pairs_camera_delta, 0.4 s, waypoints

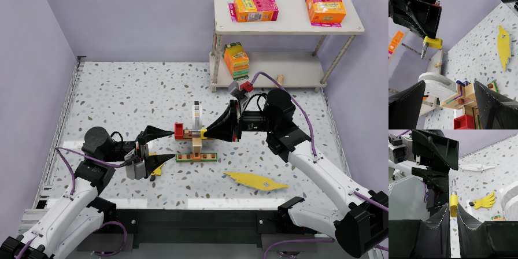R 39 5 751, -100 -1 5, 5 -59 81, 10. L -69 46 771, 100 -2 -1, 2 94 34, 70. Camera 961, 1 -49 -87

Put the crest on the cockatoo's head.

R: position x=+50 y=-64 z=+40 rotation rx=+16.9 ry=-2.6 rz=-3.0 grip=-10 | L: position x=+0 y=-27 z=+20 rotation rx=-20.6 ry=-7.0 rz=-5.0 grip=+1
